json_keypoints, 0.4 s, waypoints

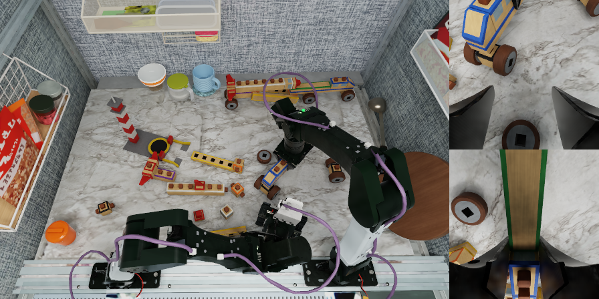R 322 -182 80, 22 -18 -96, -70 -71 -3, 32. L 162 -148 74, 90 -33 -28, -35 -93 -5, 69. Camera -117 3 859, 54 1 -84, -1 -100 -2
{"right": {"points": [296.0, -160.9, 194.8, 340.6, -163.8, 80.4, 304.0, -201.1, 79.0]}, "left": {"points": [53.9, -109.1, 106.7, 146.7, -189.8, 71.3, 178.1, -106.4, 75.8]}}

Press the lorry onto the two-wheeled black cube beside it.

{"right": {"points": [296.9, -160.7, 188.6, 328.5, -176.0, 73.4, 314.5, -190.3, 73.2]}, "left": {"points": [54.0, -109.1, 107.0, 146.7, -190.1, 71.5, 178.2, -106.1, 76.0]}}
